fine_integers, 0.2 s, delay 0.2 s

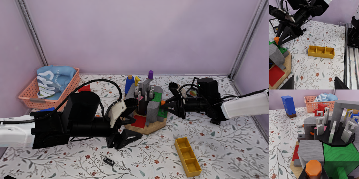R 358 -100 137, 26 92 -30, 96 -27 0, 18. L 171 18 225, 27 -87 -40, -95 -30 2, 62. Camera -171 12 679, 76 2 -65, 2 -100 0
35788,-9993,13718,-16563,-12577,-12191,1759,17098,1827,22491,17750,-12841,11454,6206

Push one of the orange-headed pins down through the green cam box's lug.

35824,-10269,11859,-16701,-12671,-12072,456,17097,1841,22468,17752,-12847,11451,6228
